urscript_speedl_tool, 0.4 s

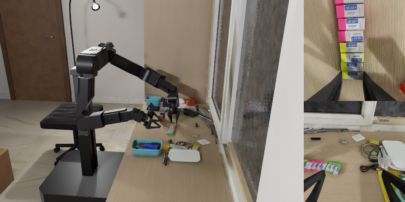R 45 708 1538, 94 34 -10, -9 -3 -100, 99. L 157 797 1754, 5 98 -20, -96 10 25, 33. Camera 813, 0 34 94, 100 0 0

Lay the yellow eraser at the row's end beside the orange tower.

speedl(in_tool([0.000, 0.000, 0.000, 0.00, 0.00, 0.00]), a=5) # right
rq_move(3) # right
speedl(in_tool([-0.027, -0.012, -0.031, 0.00, 0.00, 0.00]), a=5) # left
rq_move(189) # left
